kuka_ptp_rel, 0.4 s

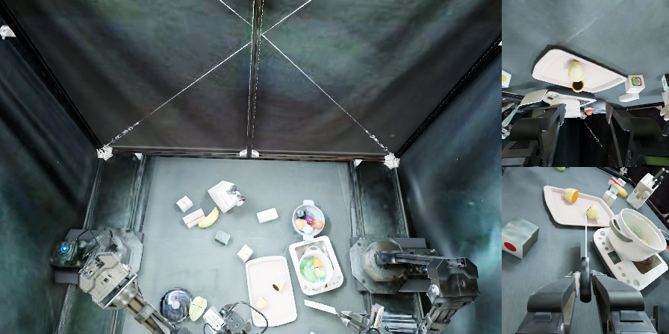R joints 93 13 49 -49 77 129, -175 -322 62, 42 77 -49, 88 -21 42, 12. L joints -39 28 0 54 69 -110, -176 10 114, 55 -53 -64, 69 72 0, 52. Camera -226 18 1241, 44 -2 -90, 2 -100 3

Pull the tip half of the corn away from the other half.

R: PTP_REL {A1 -0.31, A2 1.13, A3 -0.19, A4 -0.19, A5 -0.65, A6 0.70}
R: GRIP(0.0)
L: PTP_REL {A1 -1.31, A2 -0.80, A3 0.86, A4 -0.37, A5 0.85, A6 -0.77}
L: GRIP(52.3)
